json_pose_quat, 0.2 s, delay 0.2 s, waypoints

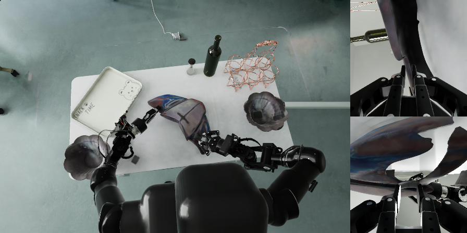R 305 -78 86, 51 75 -43, -82 57 2, 27. L 477 120 76, 68 -71 -19, -3 23 -97, 14. Camera 74 49 1166, 31 -1 -95, -8 -100 -1
{"right": {"position": [0.305, -0.078, 0.086], "rotation": [0.469, -0.389, 0.751, 0.254], "gripper": 0.027}, "left": {"position": [0.477, 0.120, 0.076], "rotation": [0.276, -0.236, 0.733, -0.575], "gripper": 0.014}}

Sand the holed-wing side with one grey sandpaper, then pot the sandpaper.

{"right": {"position": [0.310, -0.083, 0.086], "rotation": [0.470, -0.369, 0.759, 0.259], "gripper": 0.000}, "left": {"position": [0.473, 0.119, 0.066], "rotation": [0.268, -0.232, 0.745, -0.565], "gripper": 0.000}}
